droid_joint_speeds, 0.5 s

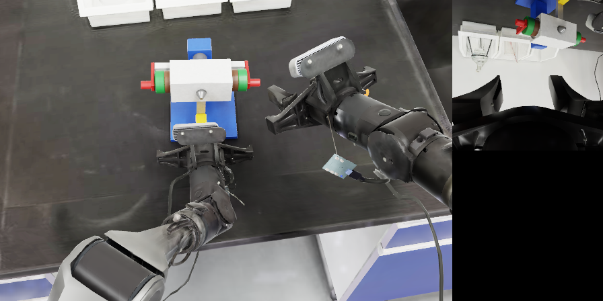R joints 23 94 -69 3 9 -2, 459 -111 253, 82 34 -46, -38 92 0, 53. L joints -40 140 -86 -57 -43 35, 537 24 49, 95 -6 -32, 6 100 1, 20. Camera 13 50 819, 52 -7 -85, -14 -99 0

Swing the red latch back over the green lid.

[0.00, 0.00, 0.00, 0.00, 0.00, 0.00, 0.38, 0.02, 0.01, 0.02, 0.04, 0.00, -0.03, 0.81]
